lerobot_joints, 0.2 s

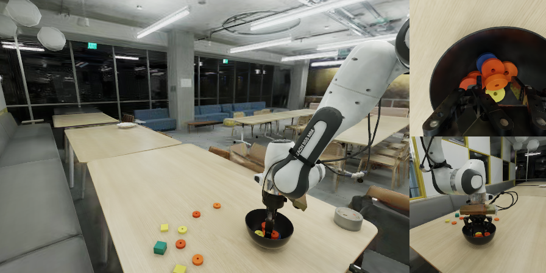R joints -12 18 7 -142 -2 162 -26, 476 -36 35, 2 2 -100, -37 93 1, 47. Camera 200 578 550, 69 -69 -24, -71 -71 1
{"j1.pos": -12.1, "j2.pos": 18.0, "j3.pos": 6.8, "j4.pos": -142.2, "j5.pos": -1.7, "j6.pos": 162.0, "j7.pos": -26.0, "grip.pos": 56}

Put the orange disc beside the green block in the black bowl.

{"j1.pos": -11.2, "j2.pos": 13.2, "j3.pos": 6.2, "j4.pos": -142.5, "j5.pos": -2.5, "j6.pos": 156.7, "j7.pos": -24.7, "grip.pos": 56}
